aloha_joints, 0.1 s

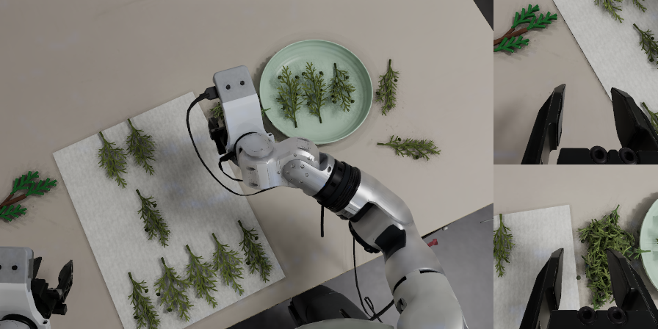R joints -54 -17 32 13 90 41 -66, 409 -36 95, 73 5 -68, -2 -100 -9, 38. L joints -16 105 -48 -4 -85 4 -24, 289 278 88, 66 -34 -67, -45 -89 1, 41. Camera 89 54 926, 27 -11 -96, -36 -93 0
[-0.281, 1.839, -0.843, -0.064, -1.489, 0.073, -0.424, 0.50, -0.950, -0.298, 0.561, 0.235, 1.569, 0.710, -1.152, 0.47]

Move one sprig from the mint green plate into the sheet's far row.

[-0.281, 1.839, -0.843, -0.064, -1.489, 0.073, -0.424, 0.51, -0.940, -0.401, 0.531, 0.223, 1.569, 0.740, -1.082, 0.46]
